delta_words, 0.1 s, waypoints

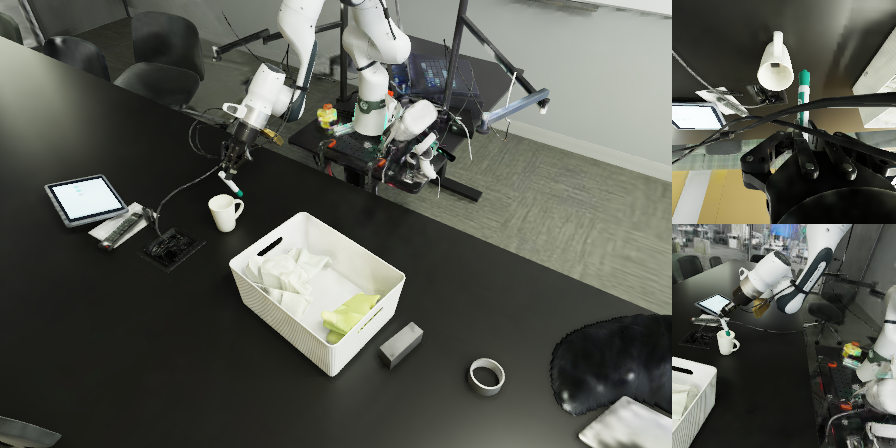R -333 822 1081, -45 76 -47, 70 -3 -71, 17. Camera 1061, 0 69 72, 100 0 0

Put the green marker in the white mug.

R left 49 down 5 near 22 tipnear 3 ccw 4 tipleft 6 close 17
